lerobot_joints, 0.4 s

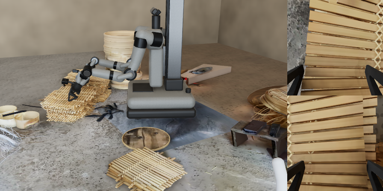R joints -1 -22 4 -96 -5 68 2, 619 -92 179, 56 15 -82, -10 -97 -24, 90. L joints -10 -2 4 -92 16 67 1, 635 153 190, 56 -20 -80, 0 -97 24, 90. Torso joints 11. Base. Camera 195 2118 908, -3 -94 -34, -100 4 0
{"right_j1.pos": -0.6, "right_j2.pos": -21.6, "right_j3.pos": 4.5, "right_j4.pos": -96.3, "right_j5.pos": -5.3, "right_j6.pos": 68.3, "right_j7.pos": 2.3, "right_grip.pos": 100, "left_j1.pos": -9.9, "left_j2.pos": -1.9, "left_j3.pos": 3.9, "left_j4.pos": -91.6, "left_j5.pos": 15.5, "left_j6.pos": 67.4, "left_j7.pos": 0.9, "left_grip.pos": 100, "t1.pos": 11.0, "forward.pos": 0.0, "left.pos": 0.0, "turn_left.pos": 0.0}

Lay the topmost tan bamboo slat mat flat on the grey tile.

{"right_j1.pos": -0.6, "right_j2.pos": -21.6, "right_j3.pos": 4.5, "right_j4.pos": -96.3, "right_j5.pos": -5.3, "right_j6.pos": 68.3, "right_j7.pos": 2.2, "right_grip.pos": 99, "left_j1.pos": -9.9, "left_j2.pos": -1.9, "left_j3.pos": 4.0, "left_j4.pos": -91.6, "left_j5.pos": 15.5, "left_j6.pos": 67.4, "left_j7.pos": 0.9, "left_grip.pos": 99, "t1.pos": 11.0, "forward.pos": -18.2, "left.pos": 6.4, "turn_left.pos": -0.5}
